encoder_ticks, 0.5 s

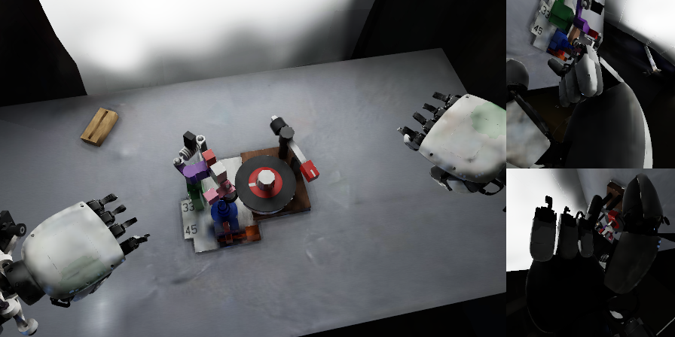R joints -55 -23 46 -12 41 -66, 413 -287 189, 11 30 -95, -79 -55 -27, 34, tips 43 104 69, 46 44 74, 27 74 4, 40 74 -9, 51 73 -27. L joints 58 -33 48 32 -51 55, 347 201 145, -23 -37 -90, 51 -83 21, 30, tips 35 -101 70, 35 -45 71, 12 -75 5, 24 -77 -10, 38 -77 -26. Camera 224 18 640, 42 -7 -90, -16 -99 0
1425,1785,2567,1912,2514,1294,34,43,104,69,46,44,74,27,74,4,40,74,-9,51,73,-27,2710,1676,2590,2408,1469,2675,30,35,-101,70,35,-45,71,12,-75,5,24,-77,-10,38,-77,-26

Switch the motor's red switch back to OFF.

1425,1785,2567,1912,2514,1294,40,43,103,69,46,44,74,27,74,4,40,74,-9,51,73,-27,2832,1704,2711,2307,1316,2519,40,35,-102,70,35,-44,71,12,-75,5,24,-77,-10,38,-77,-26
